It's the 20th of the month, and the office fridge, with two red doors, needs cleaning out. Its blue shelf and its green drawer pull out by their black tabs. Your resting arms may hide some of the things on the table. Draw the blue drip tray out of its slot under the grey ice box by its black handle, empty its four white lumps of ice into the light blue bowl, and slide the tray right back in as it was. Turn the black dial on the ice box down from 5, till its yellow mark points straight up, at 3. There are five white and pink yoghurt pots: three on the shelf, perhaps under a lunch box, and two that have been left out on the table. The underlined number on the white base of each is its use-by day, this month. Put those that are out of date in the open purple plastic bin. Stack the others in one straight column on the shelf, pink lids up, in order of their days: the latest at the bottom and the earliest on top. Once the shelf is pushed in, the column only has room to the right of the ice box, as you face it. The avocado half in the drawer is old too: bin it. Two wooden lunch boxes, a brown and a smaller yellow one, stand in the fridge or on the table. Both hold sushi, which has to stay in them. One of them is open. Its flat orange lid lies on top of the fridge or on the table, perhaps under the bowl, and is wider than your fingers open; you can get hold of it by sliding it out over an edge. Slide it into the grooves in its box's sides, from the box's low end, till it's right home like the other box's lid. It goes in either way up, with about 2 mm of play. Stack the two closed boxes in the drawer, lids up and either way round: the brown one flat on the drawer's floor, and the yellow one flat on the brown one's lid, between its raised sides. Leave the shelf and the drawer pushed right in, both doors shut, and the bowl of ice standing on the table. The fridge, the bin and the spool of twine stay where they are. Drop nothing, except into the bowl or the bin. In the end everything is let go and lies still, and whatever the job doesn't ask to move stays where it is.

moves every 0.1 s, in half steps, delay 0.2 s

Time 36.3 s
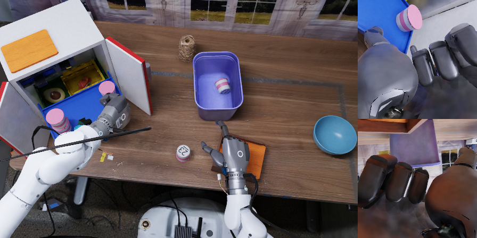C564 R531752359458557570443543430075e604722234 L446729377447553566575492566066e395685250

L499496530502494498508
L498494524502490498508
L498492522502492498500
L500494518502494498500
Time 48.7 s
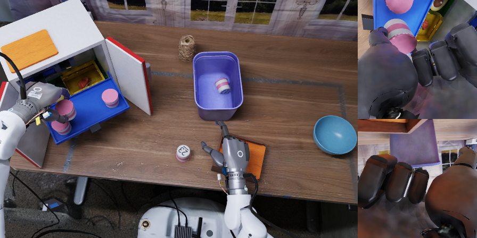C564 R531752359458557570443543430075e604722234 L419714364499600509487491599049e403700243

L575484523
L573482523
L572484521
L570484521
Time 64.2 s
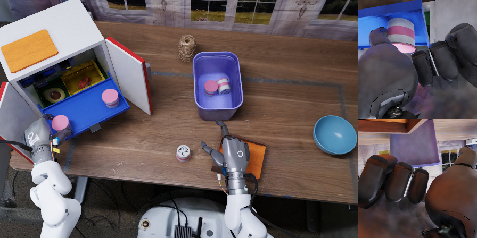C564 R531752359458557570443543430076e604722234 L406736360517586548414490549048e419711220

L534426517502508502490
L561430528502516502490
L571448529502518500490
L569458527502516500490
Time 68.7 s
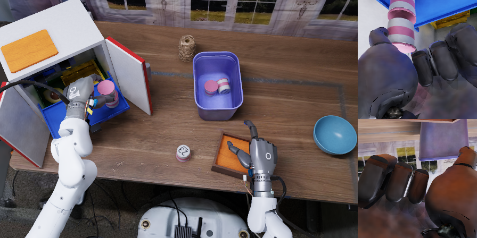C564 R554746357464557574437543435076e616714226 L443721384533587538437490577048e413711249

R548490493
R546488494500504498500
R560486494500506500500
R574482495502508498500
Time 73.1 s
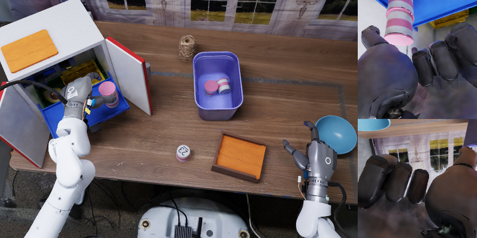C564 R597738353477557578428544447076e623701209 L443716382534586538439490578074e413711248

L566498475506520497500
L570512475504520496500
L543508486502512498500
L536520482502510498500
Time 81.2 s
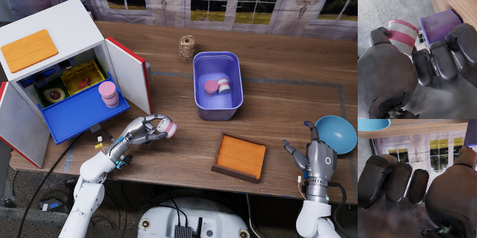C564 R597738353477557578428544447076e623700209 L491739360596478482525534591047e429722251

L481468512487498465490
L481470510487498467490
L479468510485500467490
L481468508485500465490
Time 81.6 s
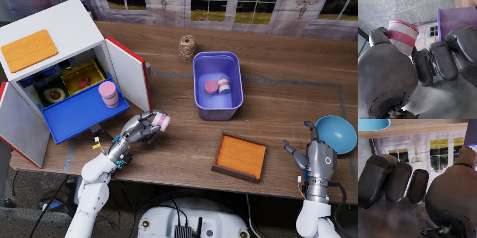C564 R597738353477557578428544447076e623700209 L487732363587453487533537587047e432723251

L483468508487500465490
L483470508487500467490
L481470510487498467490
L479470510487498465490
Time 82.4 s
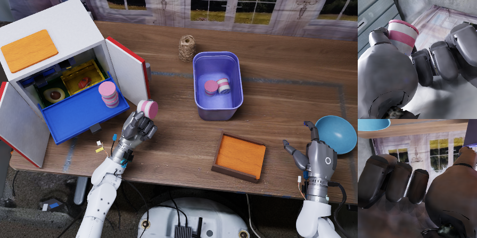C564 R597738353477557578428544447076e623700209 L477719367553415502550533580047e438725246

L475476512487500465490
L473476515487500467490
L471478515487500467490
L469478515487500465490
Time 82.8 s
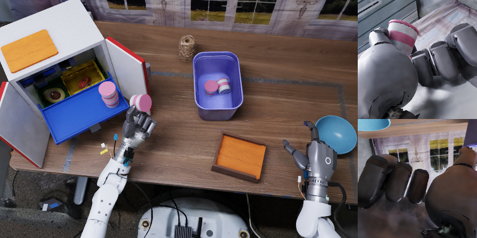C564 R597738353477557578428544447076e623700209 L471714370529405513558528577047e440726243

L470480517487500465490
L468480517489500467490
L466482517489500467490
L464484520487500467490
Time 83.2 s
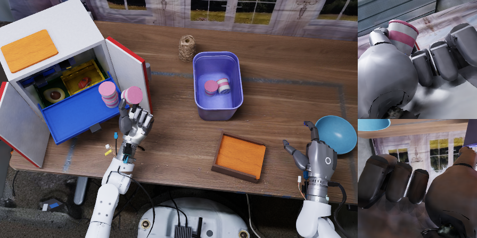C564 R597738353477557578428544447076e623700209 L464710374505403522564520574047e443727241

L462484522487500465490
L460484522489500465490
L462486522489500467490
L462486522487500467490
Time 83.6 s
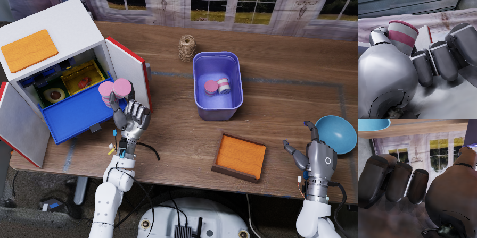C564 R597738353477557578428544447076e623700209 L456708379480408532568510573047e447728240

L464484520489500469490
L469486515491500475490
L475490512492500479490
L487492507497500488490
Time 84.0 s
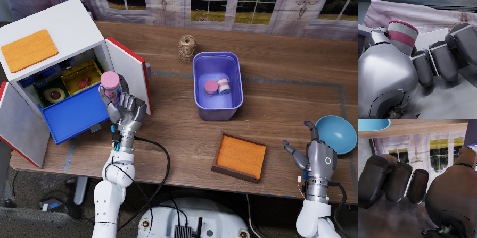C564 R597738353477557578428544447076e623700209 L448706383460418540570501572047e450728239

L492502505499500494490
L492512505497500494490
L492514505497500494490
L494512505497500494490
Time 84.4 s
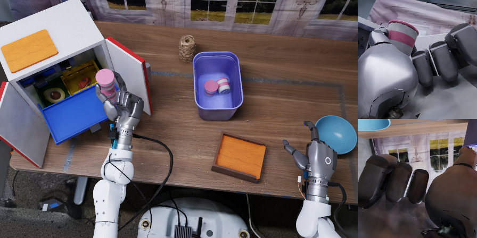C564 R597738353477557578428544447076e623700209 L446706384454422542569498572047e452728239

L494512505
L497512506499500494490
L496510504
L498504502
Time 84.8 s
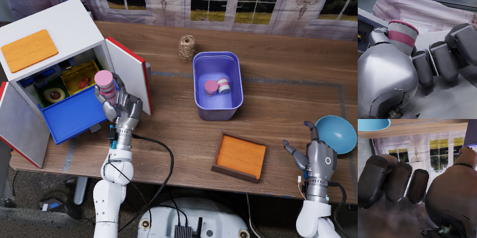C564 R597738353477557578428544447076e623700209 L444709385452424543569497572047e452728239

hold
hold
hold
hold
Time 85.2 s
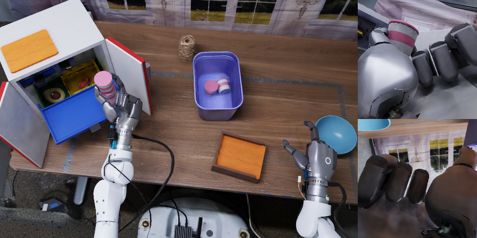C564 R597738353477557578428544447076e623700209 L444709385451424543569496572047e452728240

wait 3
L502506500
L502512500
L504514502
L504512502
L502512500
L502508500
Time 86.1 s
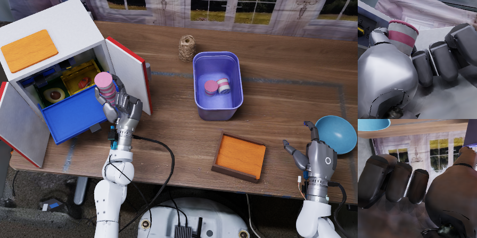C564 R597738353477557578428544447076e623700209 L444712385450425543569496572047e452729240

L502506500
L504502500498500500532
L504500502498500500532
L502500500500500500525
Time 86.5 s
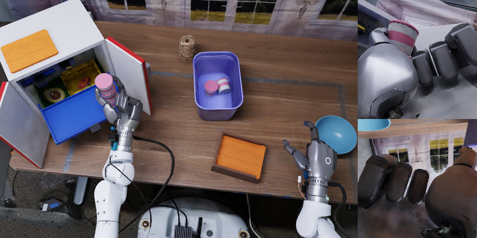C564 R597738353477557578428544447076e623700209 L444713385450425543569496572048e452729240

L502504500500500500505
hold
hold
hold
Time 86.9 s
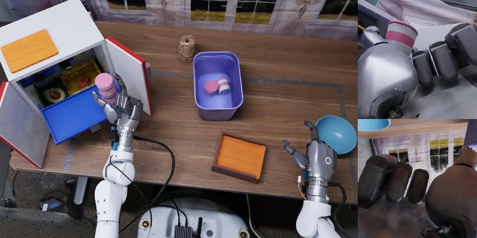C564 R597738353477557578428544447076e623700209 L444713385450425543569496572074e453729240

hold
L513498489
L526496477
L533498471
L531500469
L532506457492500499496
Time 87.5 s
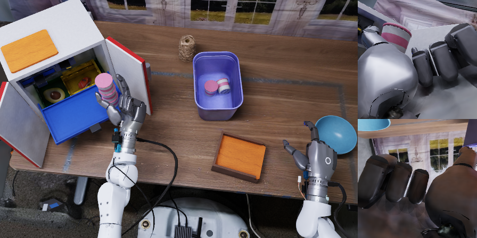C564 R597738353477557578428544447076e623700209 L449712382451424543569496572074e455728236

L533514447486502499500
L511530445476504498487
L485544451468504497488
L471546453466504497485
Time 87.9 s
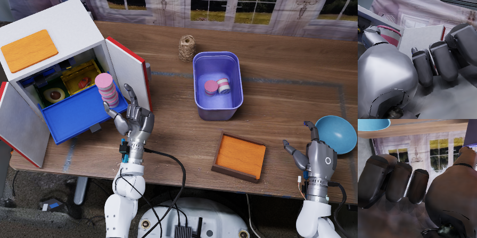C564 R597738353477557578428544447076e623700209 L455715373451430552571503571064e457726225

L469546455466504497489
L469544455464504498485
L470544457464504498489
L470542457466504497485
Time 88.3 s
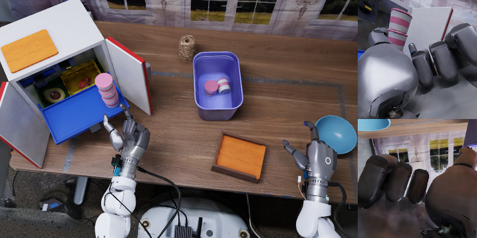C564 R597738353477557578428544447076e623700209 L450726364452447570574519565040e456721212

L470542457466504499489
L470542457466504499485
L470542457466504497489
L468540465468504499492
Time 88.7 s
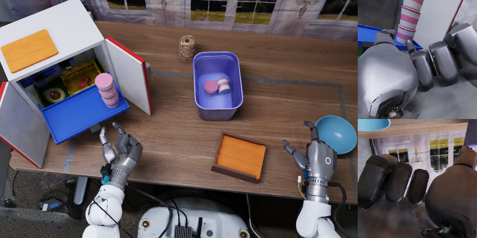C564 R597738353477557578428544447076e623700209 L445736356454468583577534555016e453716204

L467536471470504499500
L464520506482502500495
L461506534494500501500
L468498539
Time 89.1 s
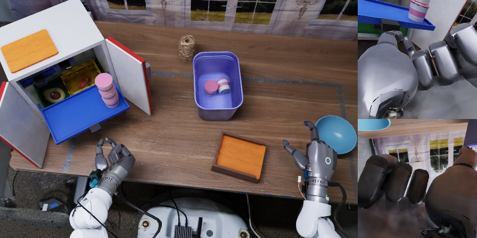C564 R597738353477557578428544447076e623700209 L439744351457487589579543544000e449715203

L475500531
L477500532
L474500541
L467500549
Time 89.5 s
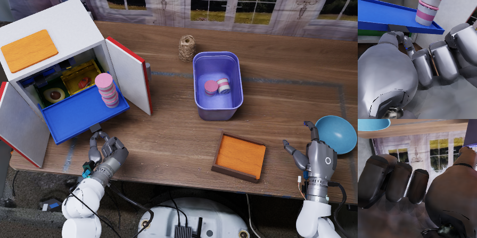C564 R597738353477557578428544447076e623700209 L434744358457487589579543544000e445719211

L463500556e459512556
L459498558e454508559
L459498558
L458498560
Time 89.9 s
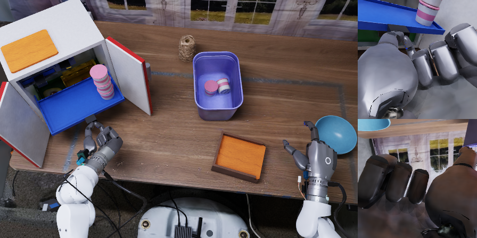C564 R597738353477557578428544447076e623700209 L428744369457487589579543544000e440721221

L458498560
L459498556
L464498548e462494546
L471498537e463490536
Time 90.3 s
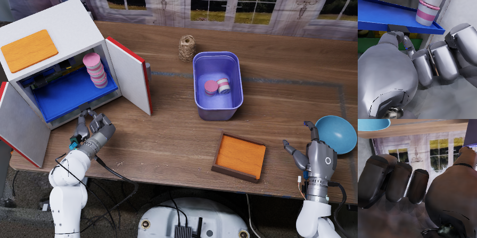C564 R597738353477557578428544447076e623700209 L421744380457487589579543544000e434723232

L482498522
L486500517
L484500520
L484500520
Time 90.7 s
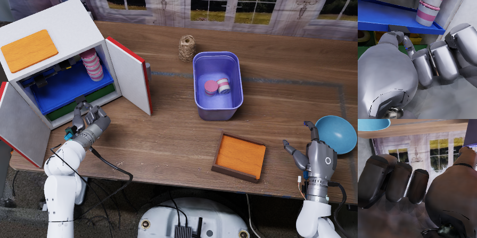C564 R597738353477557578428544447076e623700209 L418744386457487589579543544000e430722238

L487500515
L487500513
L487500513
L487500513
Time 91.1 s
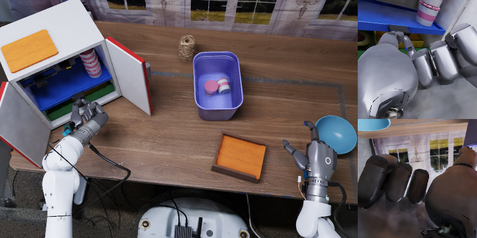C564 R597738353477557578428544447076e623700209 L416744389457487589579543544000e429722241

L489500511e487494511
L493500507e489494507
L494500503
L496500502
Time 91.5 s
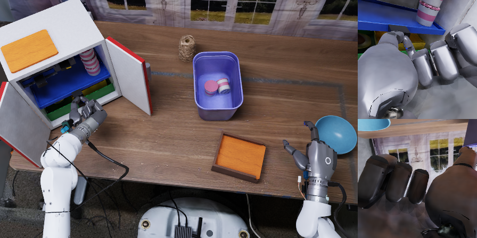C564 R597738353477557578428544447076e623700209 L414744391457487589579543544000e428721243

L496500500
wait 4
L496500502
L494500505
L497498506
L497498506
L499498506
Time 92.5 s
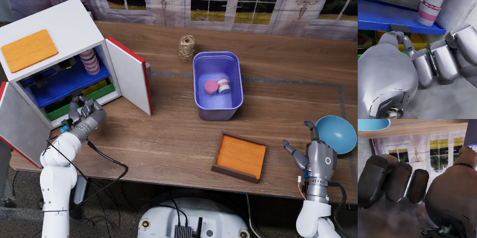C564 R597738353477557578428544447076e623700209 L413744392456487589578543545000e427721244

L499498506
L499498506
L499498506
L499498506
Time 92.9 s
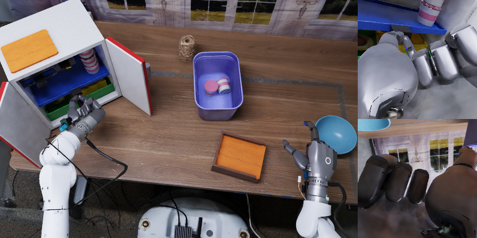C564 R597738353477557578428544447076e623700209 L412744393456487589578543545000e427721245

L499498506
L499498506
L499498506
L500500500
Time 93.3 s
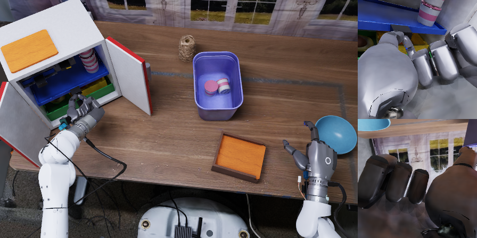C564 R597738353477557578428544447076e623700209 L412744393456487589578543544000e426721246

hold
L500500498
L502498498
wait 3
L516502476500500498514
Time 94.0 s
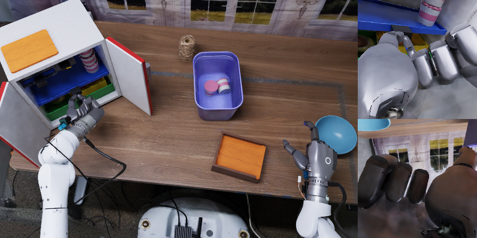C564 R597738353477557578428544447076e623700209 L412744393456487589578543545000e427721244

L532506453500500496506
L528528461496496484512
L514544483493492473512
L506546499493492471523
L502540504493492475518
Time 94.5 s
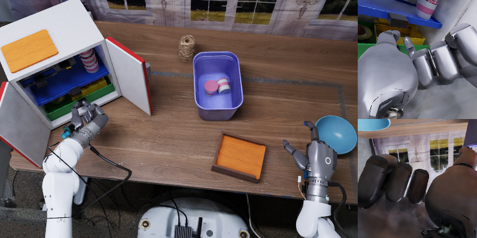C564 R597738353477557578428544447076e623700209 L416748387452494588581535546014e431722240

L500532504496494478508e538516518
L502518504499498486500e534514515
L500514504499496488518
L500514504499496490518
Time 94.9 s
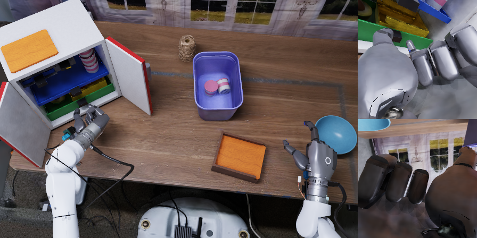C564 R597738353477557578428544447076e623700209 L416755387449504586584525549031e436725242

L504518504497498488508
L504516504497498488500
L502514504499498490500
L504514502499498490500e523508512
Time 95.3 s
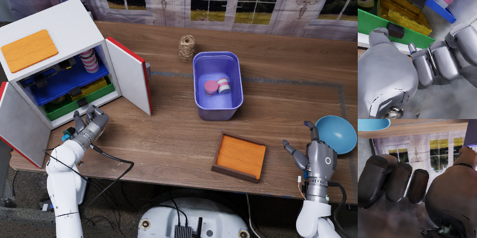C564 R597738353477557578428544447076e623700209 L416758387447509584584519551047e439726244

L504514502497498490500e525508514
L505504506
hold
hold
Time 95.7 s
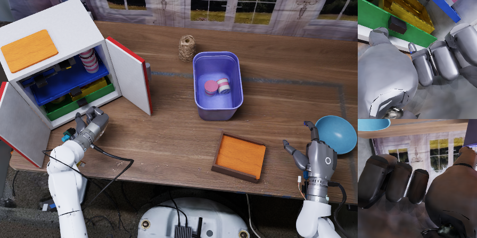C564 R597738353477557578428544447076e623700209 L416761388446513583584515552047e442727246

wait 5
L484506526
L469510549
L474502543
L486500525
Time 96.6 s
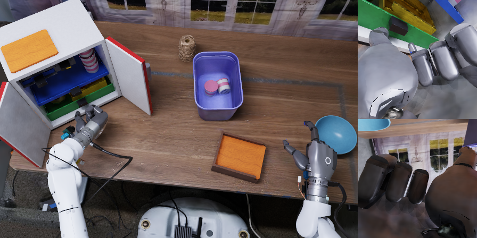C564 R597738353477557578428544447076e623700209 L413762392446514583584515552047e441727250

L490502517
L493500511502500500460
L498496504502500500460
L500496502502500500471
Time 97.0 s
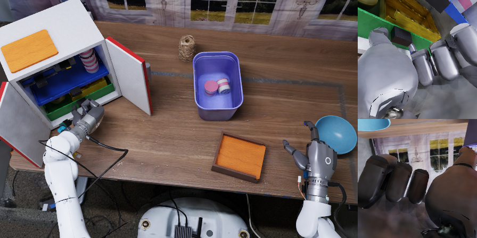C564 R597738353477557578428544447076e623700209 L411763396446514583584515552032e439726255

L500498500500500500471
L498498500500500500471
L507496487
L517498472
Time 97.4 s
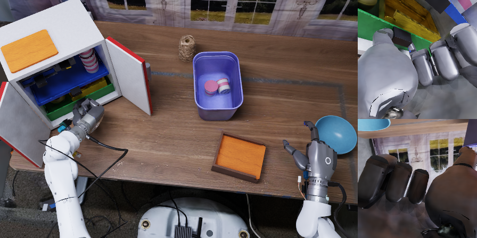C564 R597738353477557578428544447076e623700209 L411763396446514583584515552032e440726254

L528498455
L535498442
L538496438e534508434
L540496436e534504432
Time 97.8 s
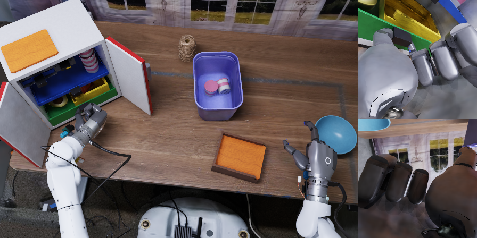C564 R597738353477557578428544447076e623700209 L416763388446514583584515552032e442727247

L526496457
L526498457
L533498447
L528498457
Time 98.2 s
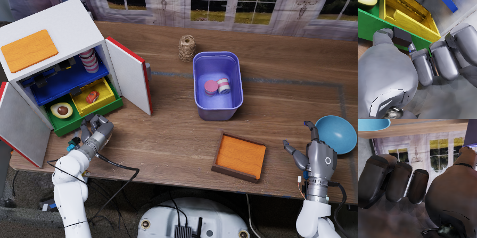C564 R597738353477557578428544447076e623700209 L422763378446514583584515552032e447727236

L528498457
L529498451
L528498455
L523498464
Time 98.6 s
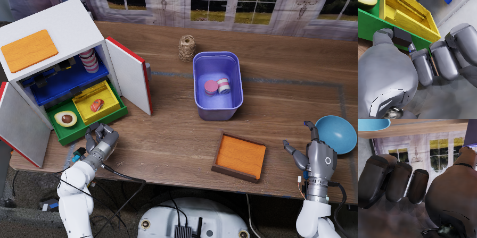C564 R597738353477557578428544447076e623700209 L428763368446514583584515552032e451726227

L519498470
L518498474
L514498479
L512498483
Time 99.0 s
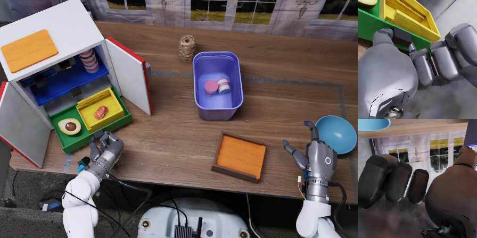C564 R597738353477557578428544447076e623700209 L432763362446514583584515552032e454724220

L511498485
L511498487
L507498491
L507498491
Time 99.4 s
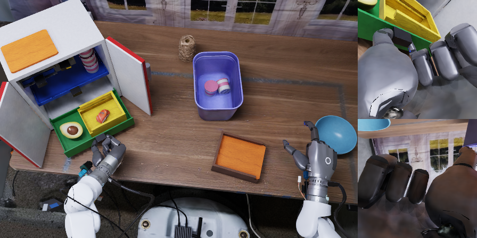C564 R597738353477557578428544447076e623700209 L434763359446514583584515552032e455723217

L509498489
L507496491502502502521
L504496498502502502521
L502498500500500500517
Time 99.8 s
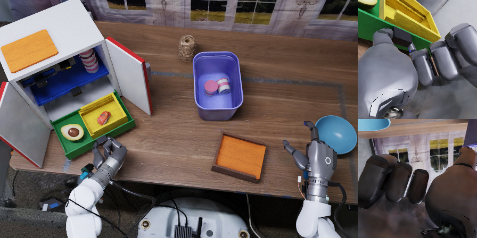C564 R597738353477557578428544447076e623700209 L435763357446514583584515552032e456722215

hold
Le492498497
Le492498497
hold
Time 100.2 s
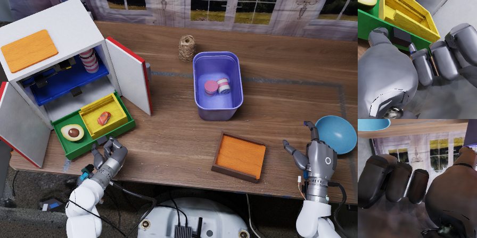C564 R597738353477557578428544447076e623700209 L435762357446513583584515552048e456722215

hold
hold
L510476483500502502500
L521454466502502504500
L519456472506508516500
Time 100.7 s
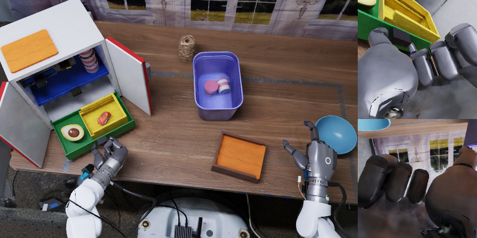C564 R597738353477557578428544447076e623700209 L435761356446513583584515552048e455721213

L510472483509512525500
L505480489511514531500
L503486492511516533500
L503490492511518533500e458480480
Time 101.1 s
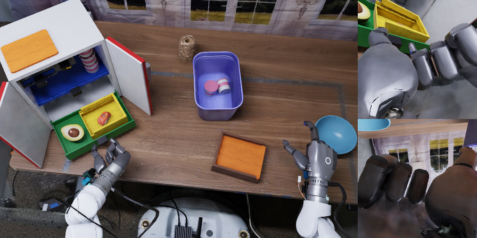C564 R597738353477557578428544447076e623700209 L438753352451499587584526547048e453717206

L501490492511516533500
L501492492511516533500
L503490494511516533500
L501490494509516533496
